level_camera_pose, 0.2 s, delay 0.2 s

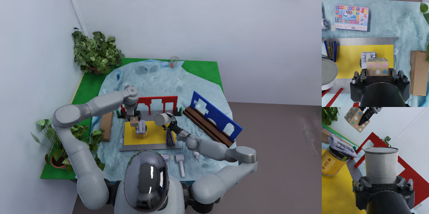R 25 1223 707, -66 13 74, 47 -70 54, 81. L -170 1152 637, 0 100 0, -100 0 -5, 56. Camera 1397, 1 84 55, 100 -1 0
R506806427434513574547430554081 L457788409500600500400500495056

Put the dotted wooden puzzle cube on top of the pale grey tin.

R503809427445513583570452554041 L457788409500600500400500495015
